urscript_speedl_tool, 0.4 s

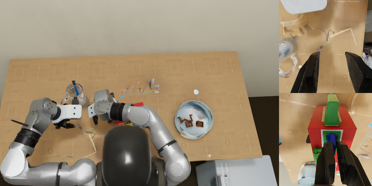R -89 918 296, 18 98 1, -21 3 98, 6. L -239 854 243, 34 94 1, 5 -1 -100, 36. Camera 1046, 1 92 39, 100 -1 0

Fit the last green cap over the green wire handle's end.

speedl(in_tool([0.002, 0.002, 0.000, -0.01, 0.01, -0.02]), a=5) # right
rq_move(205) # right
speedl(in_tool([0.000, 0.000, 0.000, 0.00, 0.00, 0.00]), a=5) # left
rq_move(142) # left
